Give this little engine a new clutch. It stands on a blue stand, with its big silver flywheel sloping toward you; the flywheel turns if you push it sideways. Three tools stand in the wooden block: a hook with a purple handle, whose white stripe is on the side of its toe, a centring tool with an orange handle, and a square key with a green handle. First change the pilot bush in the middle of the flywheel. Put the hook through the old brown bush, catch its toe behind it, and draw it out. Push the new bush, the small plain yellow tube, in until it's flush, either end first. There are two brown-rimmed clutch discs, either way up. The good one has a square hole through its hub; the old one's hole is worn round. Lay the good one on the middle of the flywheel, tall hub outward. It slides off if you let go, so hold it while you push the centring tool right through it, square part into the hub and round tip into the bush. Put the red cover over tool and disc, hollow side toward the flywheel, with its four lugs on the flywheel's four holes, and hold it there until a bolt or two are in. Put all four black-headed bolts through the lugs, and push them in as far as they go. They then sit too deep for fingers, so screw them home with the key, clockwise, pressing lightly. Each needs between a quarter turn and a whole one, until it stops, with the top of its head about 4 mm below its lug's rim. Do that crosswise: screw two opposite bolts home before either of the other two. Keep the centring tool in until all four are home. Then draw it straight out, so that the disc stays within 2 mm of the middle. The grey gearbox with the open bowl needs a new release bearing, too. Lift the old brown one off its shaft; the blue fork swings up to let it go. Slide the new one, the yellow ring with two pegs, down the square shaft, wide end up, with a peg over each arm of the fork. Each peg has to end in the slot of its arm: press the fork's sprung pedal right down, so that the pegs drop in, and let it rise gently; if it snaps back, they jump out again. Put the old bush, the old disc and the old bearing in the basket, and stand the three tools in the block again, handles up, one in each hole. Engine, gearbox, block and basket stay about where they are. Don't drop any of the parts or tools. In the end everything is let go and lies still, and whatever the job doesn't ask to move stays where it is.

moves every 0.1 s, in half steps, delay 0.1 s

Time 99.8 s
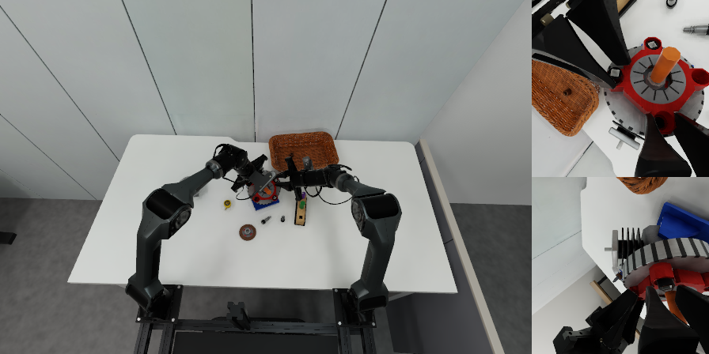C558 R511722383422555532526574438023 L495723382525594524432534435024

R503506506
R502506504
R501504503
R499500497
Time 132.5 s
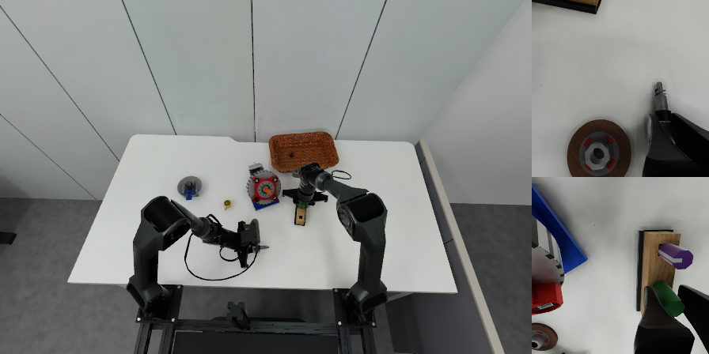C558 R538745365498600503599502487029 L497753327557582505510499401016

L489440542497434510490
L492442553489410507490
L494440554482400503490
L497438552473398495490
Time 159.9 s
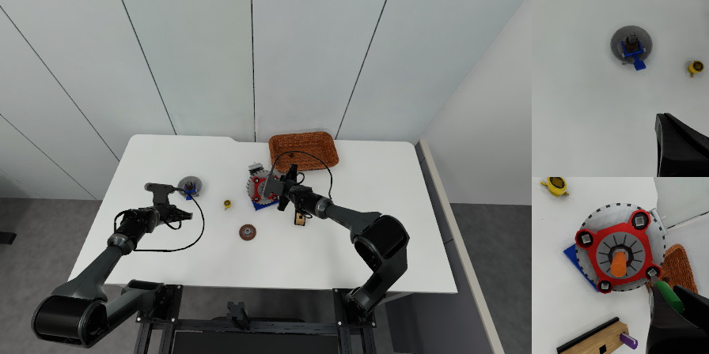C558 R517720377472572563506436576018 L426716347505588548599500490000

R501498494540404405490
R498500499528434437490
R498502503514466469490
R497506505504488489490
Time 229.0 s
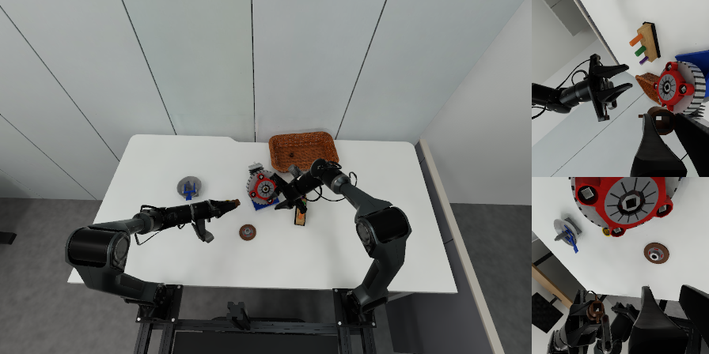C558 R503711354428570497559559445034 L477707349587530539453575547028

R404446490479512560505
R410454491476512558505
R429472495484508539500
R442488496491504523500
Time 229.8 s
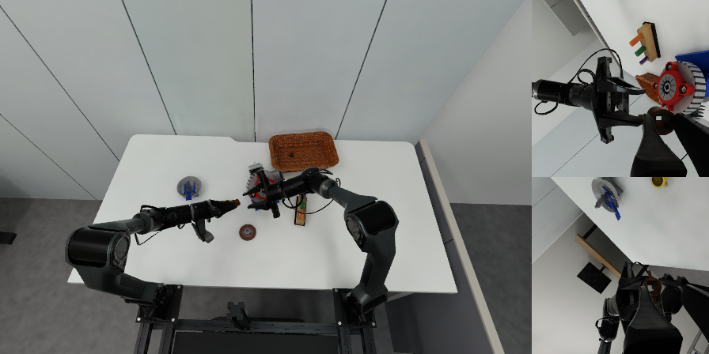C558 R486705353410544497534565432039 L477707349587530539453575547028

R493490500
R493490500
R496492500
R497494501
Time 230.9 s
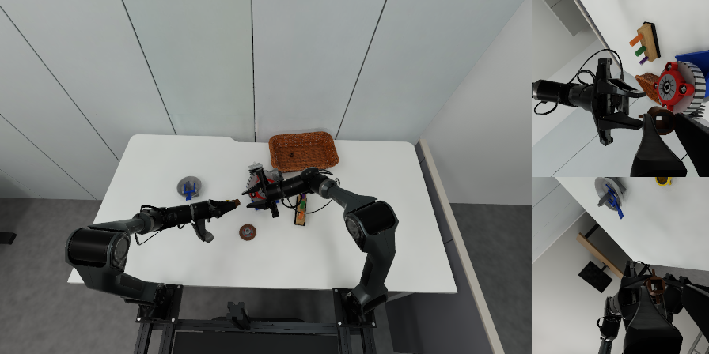C558 R485704353409542498533567433039 L477707349587530539453575547028

R473514498
R464518495
R468518500
R476514502
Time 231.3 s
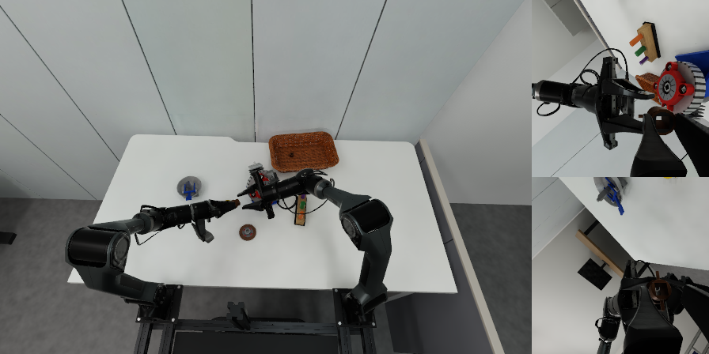C558 R480706352409541496533567433039 L477707349587530539453575547028

R488510505
R494506506
R499506506500502500461
R501506505501502498461
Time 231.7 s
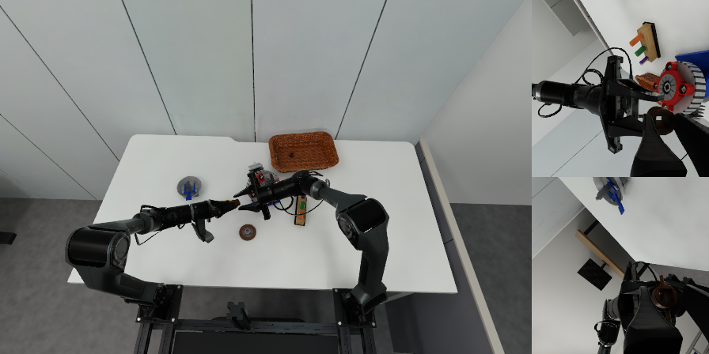C558 R478707352409541496533567433024 L477707349587530539453575547028

R502506504501502498476
R502504504501502498478
R502504504501502498478
R502504504501502498478
R502504504
R502504504
R501504503
R501504503
hold
L500500500498500499516
L500498500498500499516
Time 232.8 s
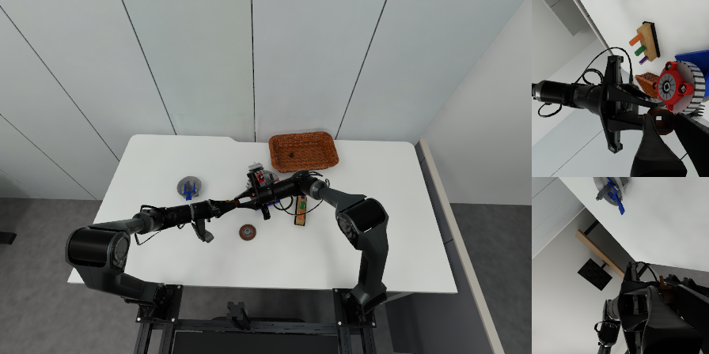C558 R478707352409541496533567433022 L477707349587530539453575547029

L500498500498500499513
R500496493
R501496491
R500496493
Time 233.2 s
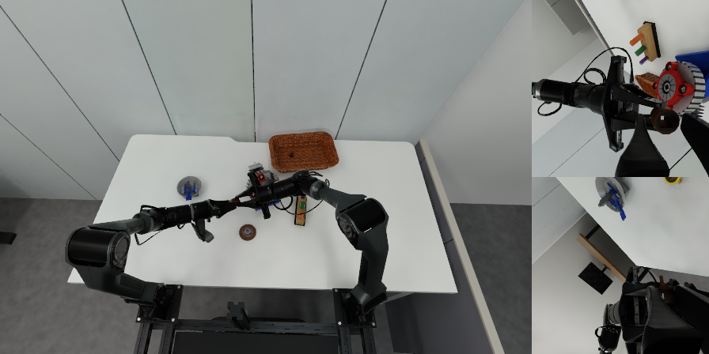C558 R478708353409542499532568434022 L477707349587529539454576546042

R500496493
R533502535514492485490 L475492492
R566510578529486466490 L451484485
R592512612544482452490 L451496497488474505500
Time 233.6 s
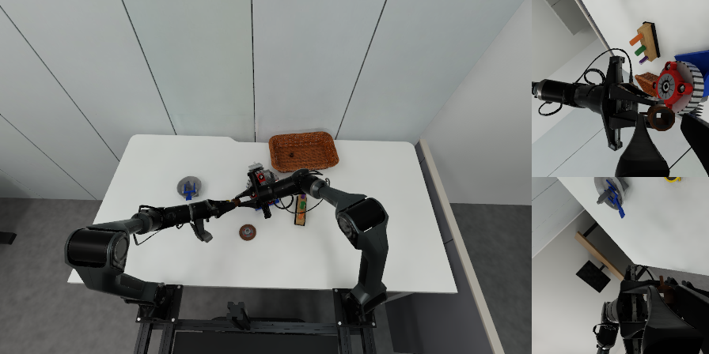C558 R481708357412547497539569439022 L473706349587529540454576546042

R603516621547482447490 L465514512474448508500
R602516618549482445490 L474530529463432508500
R601518617547482447490 L471540541457426507500
R602522618549480445490 L473544547453426505500
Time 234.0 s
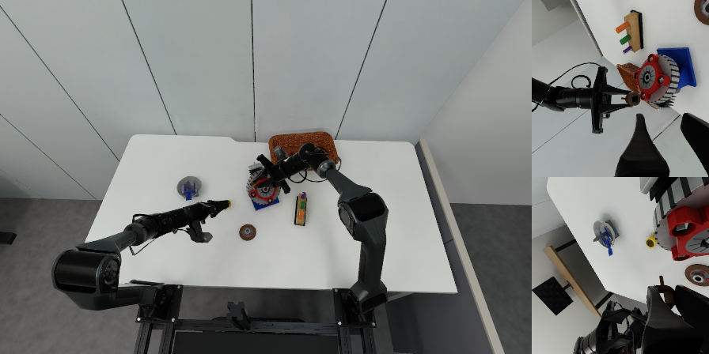C558 R497711376429571503565567465022 L469708351571540557441579518042

R601524620550480446490 L473548547450428506500
R601528620549480448490 L477548547448428506500
R600530621551480449490 L479550548446428505500
R602532622550480450490 L483556545443430502500
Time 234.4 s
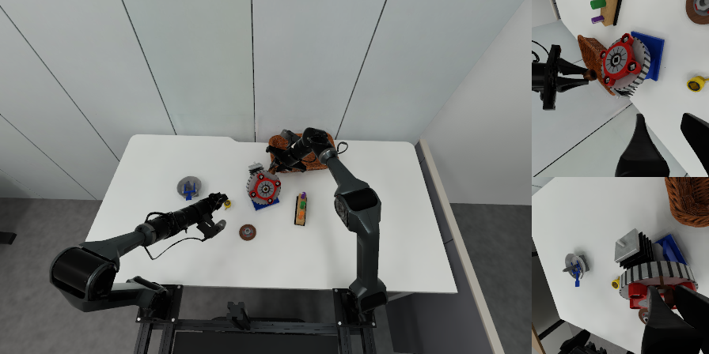C558 R513717394451586516586551490022 L466716359544560567440575473042

R601534624551482449490 L486558540443432499500
R599534628553482450490 L489560535443434499500
R599532632554482451490 L491558532444434500500
R590536623554480451490 L493558528441438498500
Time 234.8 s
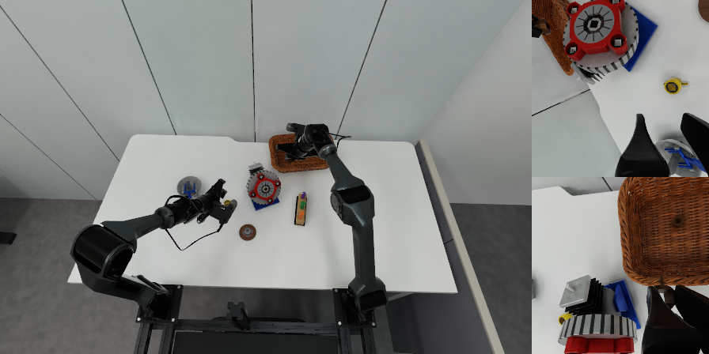C558 R529726412472591532596525511022 L464725367521579557459560432042

R584540614553480452490 L493558524436440495500
R556550586539486469490 L499558518431444487500
R535560560522494485490 L499556513427448483500
R518574536512498495490 L503554506424456472500
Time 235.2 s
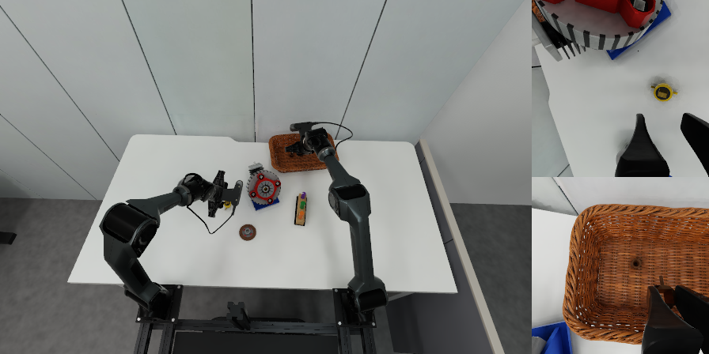C558 R540737425486587547597503523022 L463735372510594531489532406042

R509580524510500499490 L509550501423460462500
R503556518510500499490 L514550492446478470500
R502528517510500499490 L520550486471492483500
R501506519509500501490 L515532486488502493500
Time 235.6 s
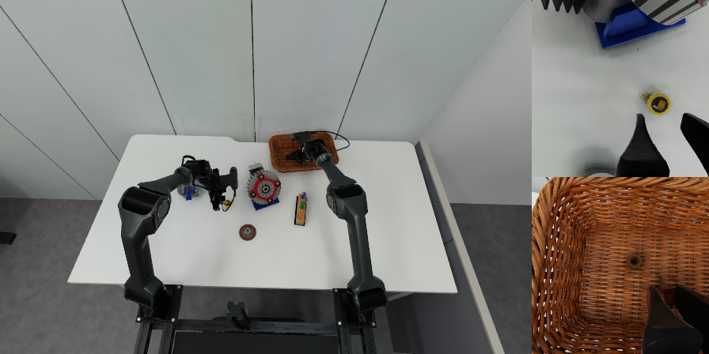C558 R541751425487587547597502523022 L464744373522598504512501401042

R500498521511500502490 L511514490495504497500
R501494519511500502490 L509502493
R501490519509502501490 L509500493
R501492514508502502490 L507500492
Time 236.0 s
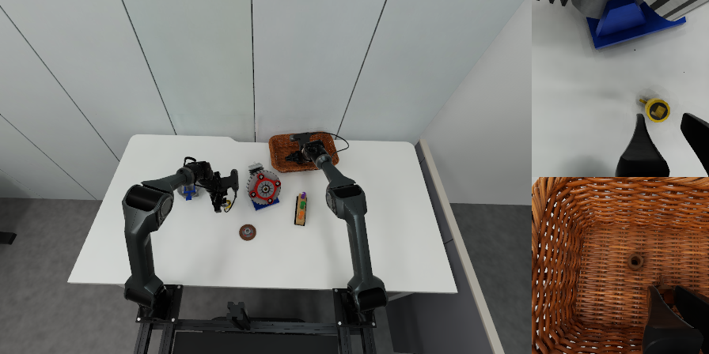C558 R541751426487587548597502524022 L464746372522597502511500401042

R501492514506502501490 L507500492
R502490513506500501490 L506500494
R502490513506500501490 L506500494
R502492513506500501490 L502502497
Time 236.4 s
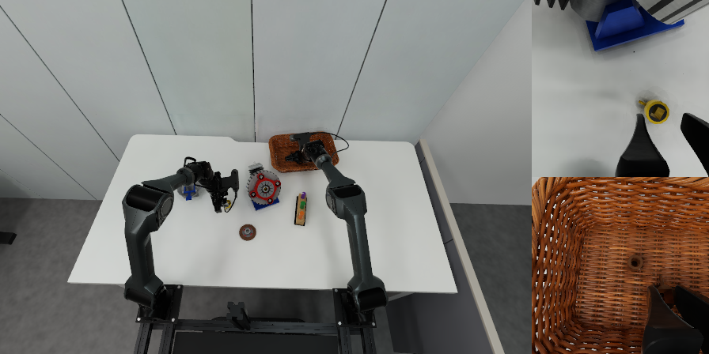C558 R541751426487586548597502523022 L465746372523597502511500401042

R501492510
R500492507
R500494504
R499494502
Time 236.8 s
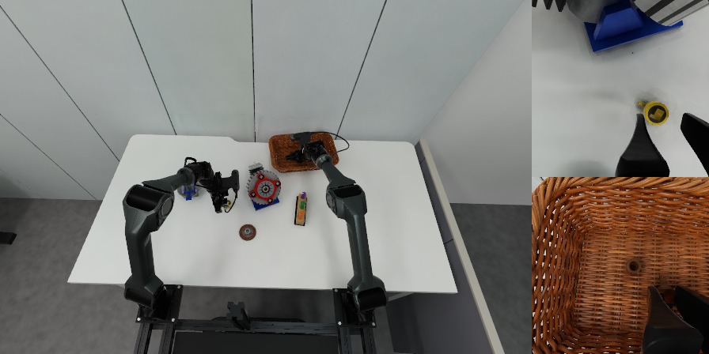C558 R541751427486586550597502523022 L465746372523597502510499401042

R499494502
R499496502
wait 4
L502514501500494500500
L503528499500488500500
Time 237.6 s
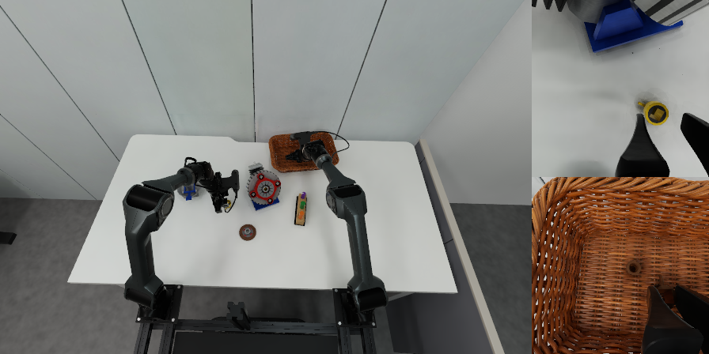C558 R541751428486585550597502523022 L465747372523597501510499401042

L501534498500490500500
L501534498502492501500
L501522498
L500510500
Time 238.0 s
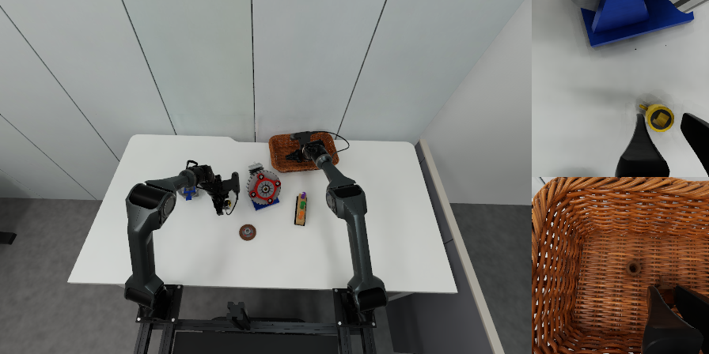C558 R541751428486585550597502523022 L465751372523597503514499401042

L501504498
hold
hold
L499502497
